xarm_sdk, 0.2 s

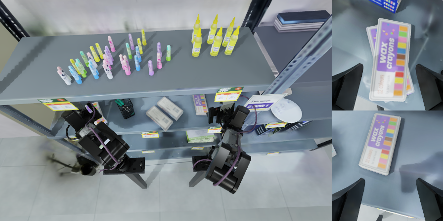R 267 -272 90, 89 24 -38, 26 -97 -1, 86. L 264 437 97, 83 33 -46, 44 -88 17, 87. Camera -199 15 880, 52 -1 -85, -3 -100 -1
right.set_servo_cartesian([267.4, -272.2, 89.9, -178.9, -67.5, 13.8])
right.set_gripper_position(843)
left.set_servo_cartesian([264.1, 437.3, 97.1, 159.4, -60.8, 44.7])
left.set_gripper_position(850)

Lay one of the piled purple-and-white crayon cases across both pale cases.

right.set_gripper_position(850)
left.set_servo_cartesian([275.3, 439.7, 108.0, 172.4, -67.0, 31.0])
